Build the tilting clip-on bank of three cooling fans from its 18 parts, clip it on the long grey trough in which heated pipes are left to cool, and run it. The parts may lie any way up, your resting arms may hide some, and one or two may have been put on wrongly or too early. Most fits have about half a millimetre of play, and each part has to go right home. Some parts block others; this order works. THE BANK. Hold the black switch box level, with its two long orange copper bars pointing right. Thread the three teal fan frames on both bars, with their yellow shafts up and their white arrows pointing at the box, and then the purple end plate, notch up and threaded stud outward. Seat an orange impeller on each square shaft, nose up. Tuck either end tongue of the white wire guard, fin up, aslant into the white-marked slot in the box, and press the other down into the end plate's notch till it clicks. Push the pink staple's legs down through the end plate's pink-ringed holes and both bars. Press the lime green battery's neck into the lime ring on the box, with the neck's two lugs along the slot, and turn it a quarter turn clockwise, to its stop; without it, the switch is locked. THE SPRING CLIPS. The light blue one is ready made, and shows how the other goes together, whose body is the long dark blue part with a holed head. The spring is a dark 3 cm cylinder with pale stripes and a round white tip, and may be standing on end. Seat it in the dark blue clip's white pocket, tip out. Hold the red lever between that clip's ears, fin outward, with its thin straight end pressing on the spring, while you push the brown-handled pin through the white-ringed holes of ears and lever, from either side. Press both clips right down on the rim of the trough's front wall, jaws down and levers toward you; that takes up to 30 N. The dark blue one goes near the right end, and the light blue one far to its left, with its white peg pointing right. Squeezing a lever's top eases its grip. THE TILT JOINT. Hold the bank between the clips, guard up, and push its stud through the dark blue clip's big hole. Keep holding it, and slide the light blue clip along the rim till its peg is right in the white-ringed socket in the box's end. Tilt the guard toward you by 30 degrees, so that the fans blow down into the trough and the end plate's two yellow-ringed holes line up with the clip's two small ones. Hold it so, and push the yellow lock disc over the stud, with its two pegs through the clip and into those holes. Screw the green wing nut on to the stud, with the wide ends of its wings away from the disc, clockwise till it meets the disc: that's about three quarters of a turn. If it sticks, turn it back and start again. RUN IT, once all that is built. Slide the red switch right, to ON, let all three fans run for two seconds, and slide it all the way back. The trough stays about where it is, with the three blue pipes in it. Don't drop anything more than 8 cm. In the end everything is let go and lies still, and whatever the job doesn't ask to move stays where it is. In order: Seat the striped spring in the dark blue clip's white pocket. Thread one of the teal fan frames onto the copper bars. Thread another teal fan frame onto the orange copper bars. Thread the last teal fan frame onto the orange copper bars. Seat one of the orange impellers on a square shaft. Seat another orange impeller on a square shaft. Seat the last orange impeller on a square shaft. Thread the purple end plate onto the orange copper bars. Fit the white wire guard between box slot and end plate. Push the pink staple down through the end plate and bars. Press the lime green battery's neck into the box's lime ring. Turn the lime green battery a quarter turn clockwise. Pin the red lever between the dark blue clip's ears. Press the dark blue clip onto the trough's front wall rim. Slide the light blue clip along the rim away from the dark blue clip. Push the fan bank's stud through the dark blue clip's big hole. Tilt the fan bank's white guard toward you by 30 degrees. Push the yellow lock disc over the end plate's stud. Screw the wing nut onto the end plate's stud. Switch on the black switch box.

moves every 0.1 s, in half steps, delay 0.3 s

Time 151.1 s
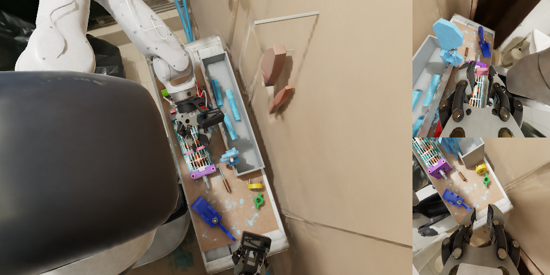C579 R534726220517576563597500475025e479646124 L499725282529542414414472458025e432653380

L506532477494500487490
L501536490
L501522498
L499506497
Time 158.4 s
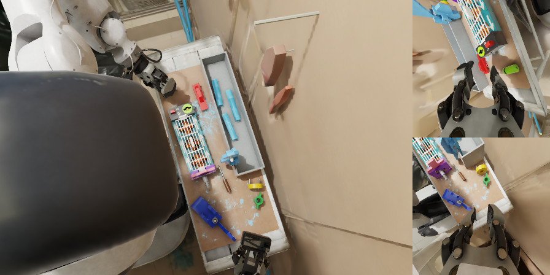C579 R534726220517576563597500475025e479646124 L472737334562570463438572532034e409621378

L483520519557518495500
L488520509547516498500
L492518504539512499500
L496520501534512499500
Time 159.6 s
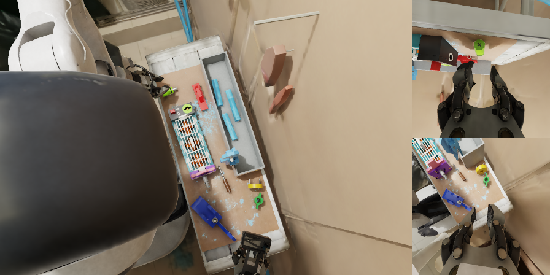C579 R534726220517576563597500475025e479646124 L467751343562575522465502594034e414643380

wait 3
L499516502500496500500
L499526504499494502500
L500526500499496502500
L502520501500496500500
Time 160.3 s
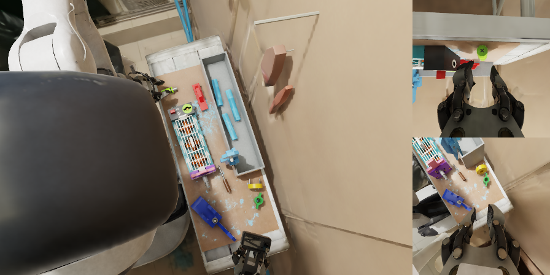C579 R534726220517576563597500475025e479646124 L467753342562575523465501594034e414648380

L503516499
L503514499
L503512499
L503510499e516510502
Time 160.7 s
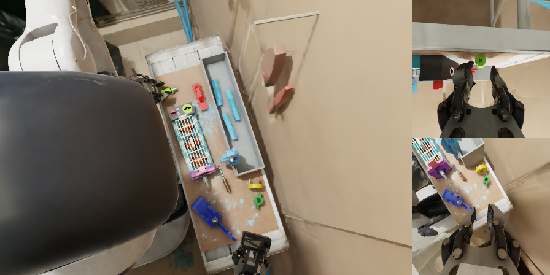C579 R534726220517576563597500475025e479646124 L467758342561576525462501592034e415653379

L503510499e518510502
L504510499
L504508499
L503504499500500500466
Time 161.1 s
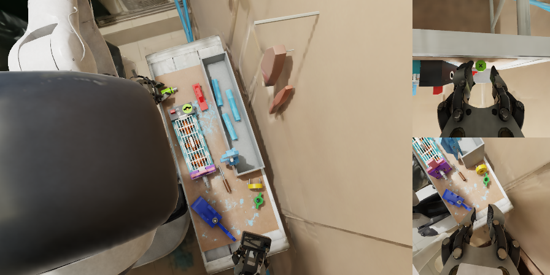C579 R534726220517576563597500475025e479646124 L467760342560576525461500592034e417655379

L503500499500500500466
L502500501501500498478
L503500499501500498478
L501500498500500500478
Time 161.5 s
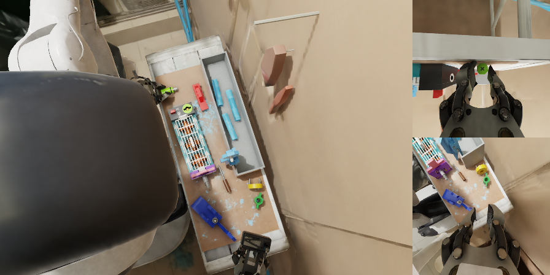C579 R534726220517576563597500475025e479646124 L467761342560576525461500592022e418656379

hold
hold
hold
hold
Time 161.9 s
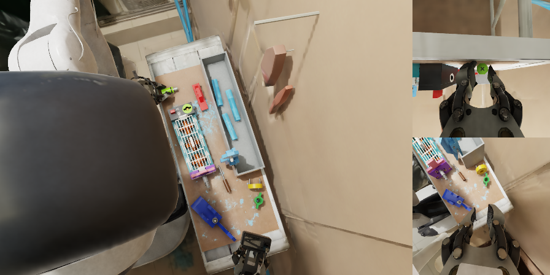C579 R534726220517576563597500475025e479646124 L467761342561575525462500592022e417654379

L502480501
L502460501
L509434493480496508490
L516416484462492518490
L544418503453488524490
L562436522448484528490
L551448499451482531490
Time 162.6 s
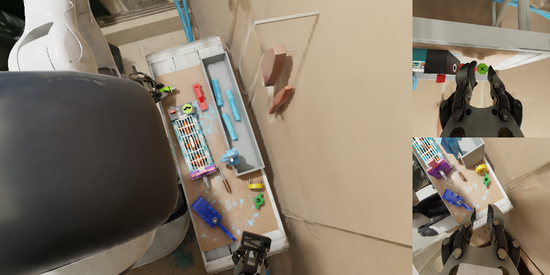C579 R534726220517576563597500475025e479646124 L467751339553584515458511590022e414642380

L533454465455480533490
L530466456454480539490
L541472474456482542490
L550476486459482543490
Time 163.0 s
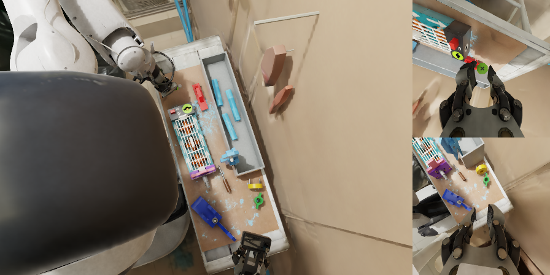C579 R534726220517576563597500475025e479646124 L472741335528595484441530575022e410628379

L545482486463480546490
L541488485469484540490
L534492489477488534490
L527494488481490529490
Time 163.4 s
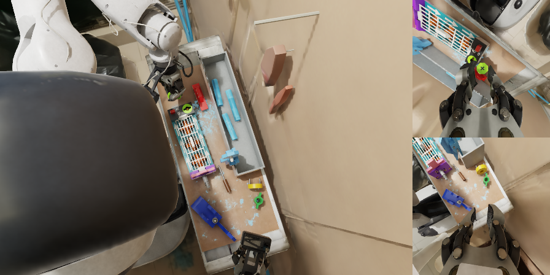C579 R534726220517576563597500475025e479646124 L477736329498590456421525556022e417636381

L526496488484492528490
L523498489485492531490
L523500489485492531490
L520506492487494531490
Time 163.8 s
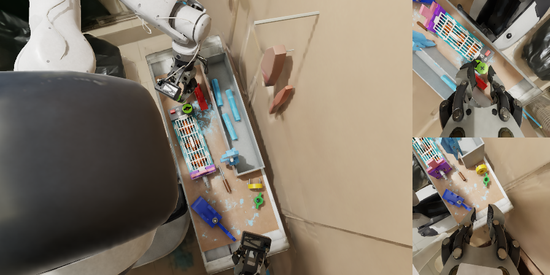C579 R534726220517576563597500475025e479646124 L482735326480579443412512547022e429646382

L520512497489496530490
L513526500496498518490
L507536505
L501524503
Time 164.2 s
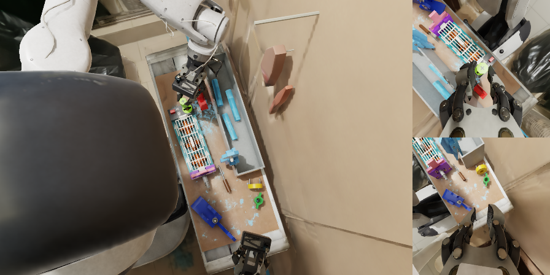C579 R534726220517576563597500475025e479646124 L485735323466566433409496542022e442649381

L498510499
L500502500
Le506492500
hold
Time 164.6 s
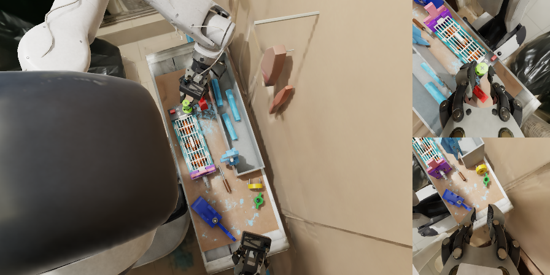C579 R534726220517576563597500475025e479646124 L486740323464565433410494542022e448650379

hold
hold
hold
hold
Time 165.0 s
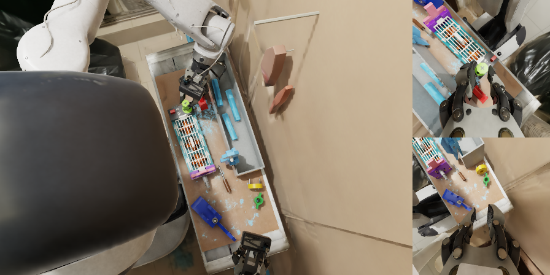C579 R534726220517576563597500475025e479646124 L486740323464565433410494542022e448650379

hold
hold
hold
L502502501
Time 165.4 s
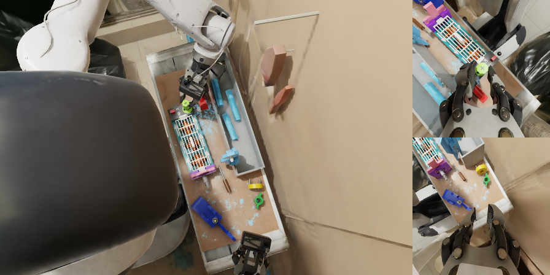C579 R534726220517576563597500475025e479646124 L486740323464565433409494542022e448650379

L503504499501500503490
L501506498
L501508498
L500512500e516488497
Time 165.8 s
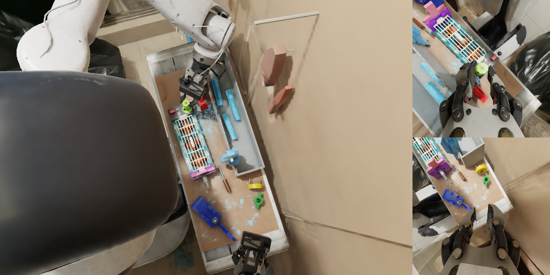C579 R534726220517576563597500475025e479646124 L486740323464565433409493542022e449650379

L498510499e518484498
L499502504
hold
hold
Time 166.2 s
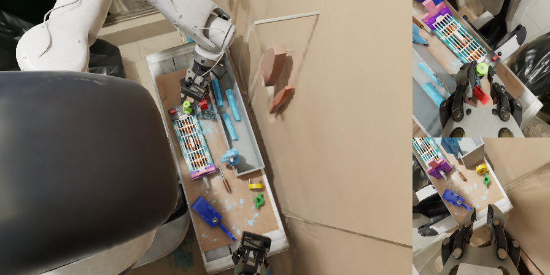C579 R534726220517576563597500475025e479646124 L486742323464565433409493542022e451649378

hold
L500504500
L500508500
L498512499
L498512499
L498508499e511492498
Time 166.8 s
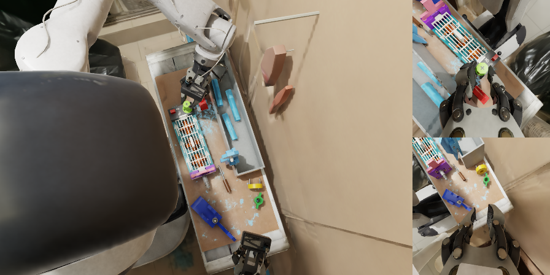C579 R534726220517576563597500475025e479646124 L487742323464565433410493542022e452648378

L498504499e509490499
hold
hold
hold
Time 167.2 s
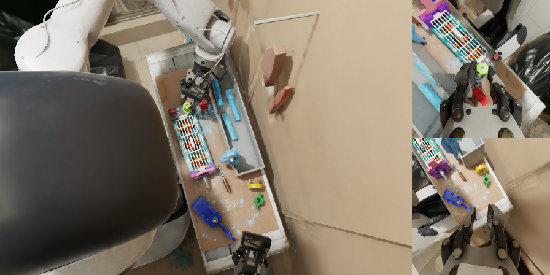C579 R534726220517576563597500475025e480645124 L486744323464565433409493542022e454648378

R475522534504486501500 L499500502500500500514
R451546567506474502500 L499500502500500500514
R430558584507468505506 L500500500500500500512
R427552587507466505506
R426548589508464503500 L504474506e503470503
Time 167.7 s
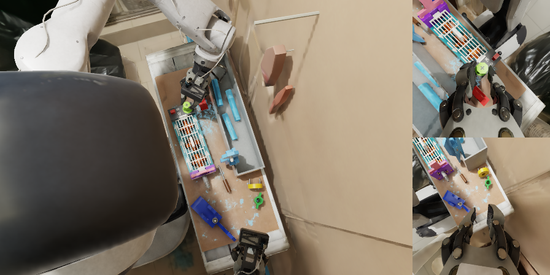C579 R531729227512574567599499483025e486645127 L486744323464565433410493542032e454648378

R426546589509464503500e587534565 L508446513e495456507
R425548586511464504500e575548569 L505450510515490499500
R426546589514466503500 L502466501528480499500
R436544579510472501500 L497476490529478497500
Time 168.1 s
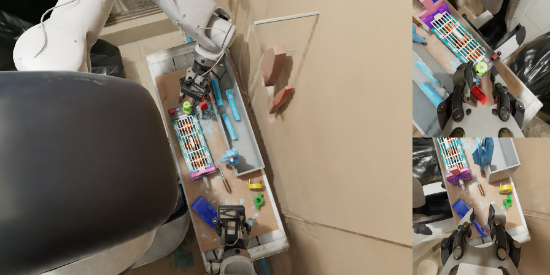C579 R517738244495569572600501507031e505647138 L487739324463565433410492542035e453644379

R446540570510476501500 L498484495530478498500
R458532553508482501500 L493490495535472497500
R470530538506486500500e514538539 L494492494540466495500
R484516520504492499500e502526518 L493496491546454491500e458468504
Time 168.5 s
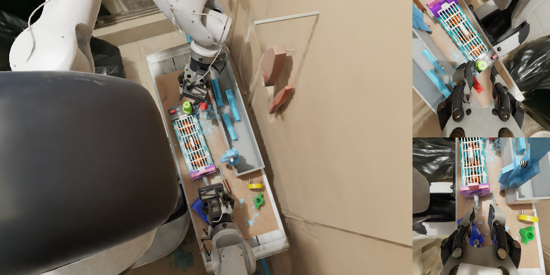C579 R505747260479563575596500527031e517656151 L488735324475579444404486523035e447635381

R493506508 L491498490553444489500e465474503
L482510490548444489500
L479520486540448489500
L478512484518476496500
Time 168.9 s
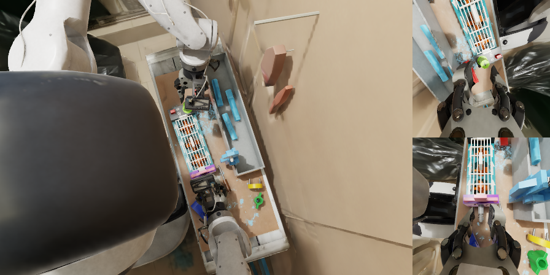C579 R501750265475561575595499532031e519661157 L489736325495594466401491489035e442630382

L485504488
hold
hold
hold
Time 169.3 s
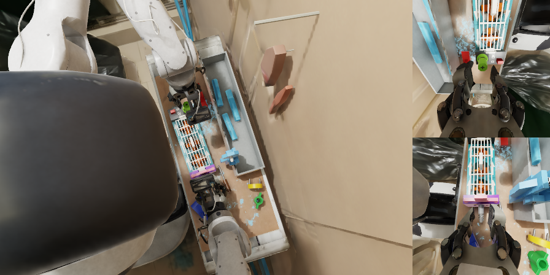C579 R501751265475561575595499532031e519661157 L487738323506598484406500466035e441629382

R500512500 L499510497
R498522499 L499518497
R498524499 L498520499498500499500
R498520499 L498518499
R499512497 L497510501
R497512497 L498508499
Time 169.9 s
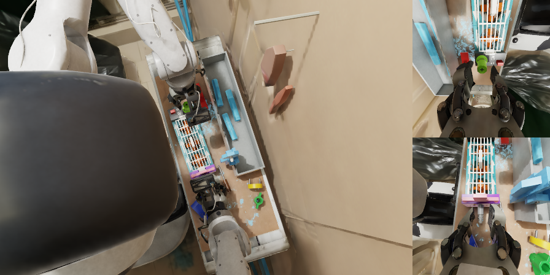C579 R502753265475560576595499533031e520662158 L487741323506598483406500467035e443629381

R499512497 L500510500
R499514497 L500510500
R498512499 L499510502
R498512499 L500510500
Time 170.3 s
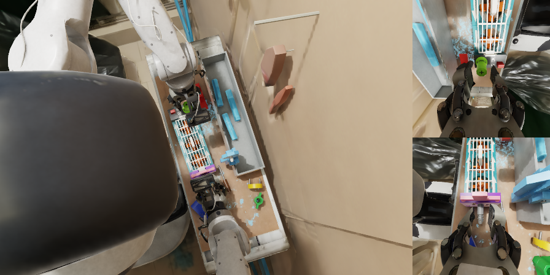C579 R502755265475560576595499533031e520664159 L487743322506598483406500466035e444630381

R499512497 L500510500
R499508497497500501469 L500504500500500500465
R497504497497500501469 L499502502500500500465
R499502497500500500482 L500500500501500498477
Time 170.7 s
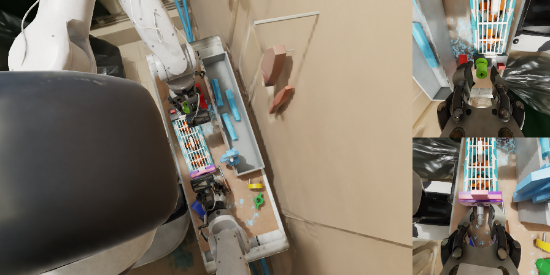C579 R502757265474560576595499533031e520665160 L487744323506598483406500466035e445631381

R499502497500500500485 L500500500500500500477
R499502497500502500485 L500500500500500500477
R499502497500502500485
hold
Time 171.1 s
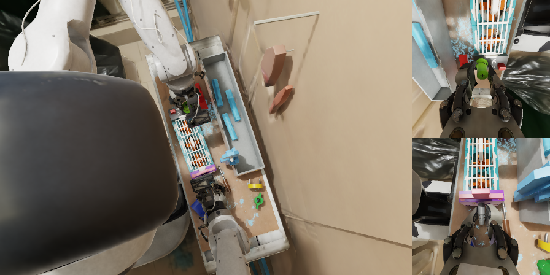C579 R501758265474560575594499533015e520665160 L487745323507598483406501466023e446631381

hold
hold
hold
L500504500
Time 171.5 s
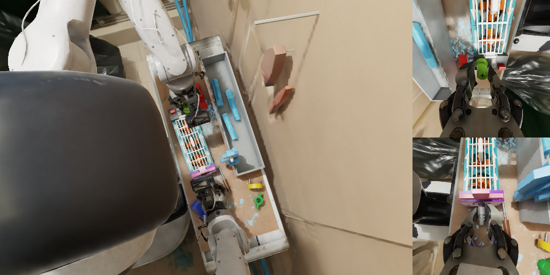C579 R501758265475560576595499532015e520665160 L487745323507598483406501467023e446631381

L500510500
L498508499500522500490
L498504499500542500490
L499500502502548501490
L499500502502550501490
L500500500500552500490e514504496
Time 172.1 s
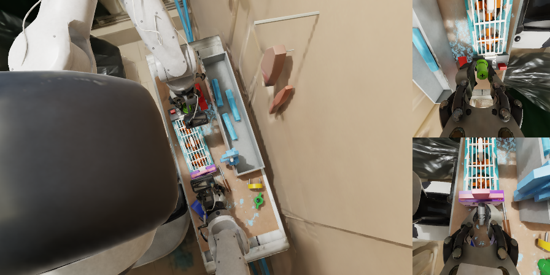C579 R501758265475560576595499532015e520665160 L487746322505598482403501477023e447631381

L502500501500550500490e511508498
L502500501500548500490
L502500501500550500490
L502500501500550500490
